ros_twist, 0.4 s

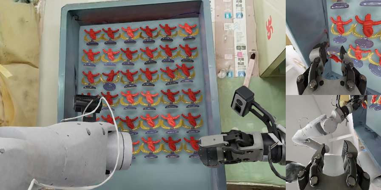R 329 -59 247, 0 100 0, -34 0 -94, 46. L 358 238 71, 15 42 -89, 2 -90 -43, 32. Camera 290 -6 897, 23 10 -97, 1 -99 -11

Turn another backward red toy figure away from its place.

right_twist: {linear: {x: 0.000, y: 0.000, z: 0.000}, angular: {x: 0.00, y: 0.00, z: 0.00}}
right_gripper: {position: 0.046}
left_twist: {linear: {x: -0.125, y: -0.081, z: 0.078}, angular: {x: 0.01, y: 0.07, z: 0.09}}
left_gripper: {position: 0.027}
